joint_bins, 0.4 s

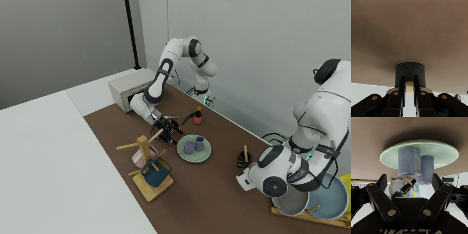R joints 0 36 16 -92 49 107 58, 577 -67 85, -33 76 -56, -92 -39 1, 81. L joints -6 15 -3 -119 -25 96 -26, 403 273 48, -59 -39 -70, 55 -83 0, 14. Camera 993 370 787, -49 -56 -66, -75 66 0

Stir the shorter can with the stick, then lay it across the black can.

128 128 128 128 128 128 128 237 128 128 128 128 128 129 128 116
